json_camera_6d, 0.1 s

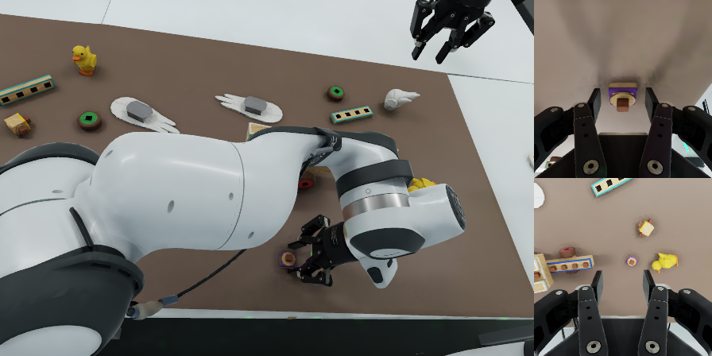R 309 -235 668, -16 56 81, 99 13 11, 47. L 55 170 734, -64 38 67, -7 84 -53, 54. Camera 714, 16 -52 -84
{"right": {"position": [0.309, -0.235, 0.668], "rotation": [0.042, -0.820, 0.570, 0.986, 0.127, 0.109], "gripper": 0.047}, "left": {"position": [0.055, 0.170, 0.734], "rotation": [0.768, 0.384, 0.513, -0.065, 0.843, -0.533], "gripper": 0.054}}

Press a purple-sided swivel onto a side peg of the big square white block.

{"right": {"position": [0.309, -0.235, 0.668], "rotation": [0.044, -0.821, 0.569, 0.986, 0.128, 0.109], "gripper": 0.047}, "left": {"position": [0.047, 0.173, 0.736], "rotation": [0.771, 0.385, 0.508, -0.067, 0.842, -0.536], "gripper": 0.054}}
